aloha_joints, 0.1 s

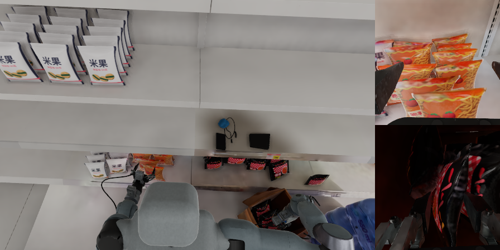R joints -34 -9 -51 89 -15 32 -40, 137 -592 219, -17 9 -98, 89 44 -11, 40. L joints 102 -73 -32 -129 -13 13 2, 413 199 385, 95 -17 -27, -18 -98 1, 101. Camera -82 -36 1602, 55 0 -84, 4 -100 2
[1.787, -1.279, -0.553, -2.247, -0.233, 0.220, 0.027, 1.00, -0.589, -0.157, -0.896, 1.553, -0.253, 0.566, -0.694, 0.39]

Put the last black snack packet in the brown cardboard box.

[1.787, -1.279, -0.553, -2.247, -0.233, 0.220, 0.027, 1.00, -0.569, -0.251, -0.862, 1.632, -0.228, 0.587, -0.730, 0.40]
